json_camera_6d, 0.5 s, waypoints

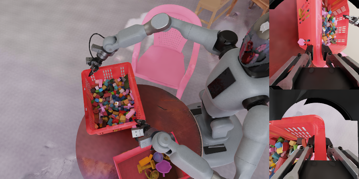R -328 -109 1343, -58 62 53, -22 -75 63, 23. L 6 196 1128, -44 -19 88, -16 -94 -29, 23. Camera 1229, 0 -52 -86
{"right": {"position": [-0.328, -0.109, 1.343], "rotation": [-0.789, -0.247, -0.563, -0.217, -0.745, 0.630], "gripper": 0.023}, "left": {"position": [0.006, 0.196, 1.128], "rotation": [-0.885, 0.269, -0.380, -0.163, -0.944, -0.288], "gripper": 0.023}}

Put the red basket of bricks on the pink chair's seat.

{"right": {"position": [-0.335, -0.136, 1.298], "rotation": [-0.774, -0.270, -0.574, -0.211, -0.743, 0.635], "gripper": 0.000}, "left": {"position": [0.000, 0.172, 1.086], "rotation": [-0.879, 0.261, -0.400, -0.146, -0.944, -0.295], "gripper": 0.000}}
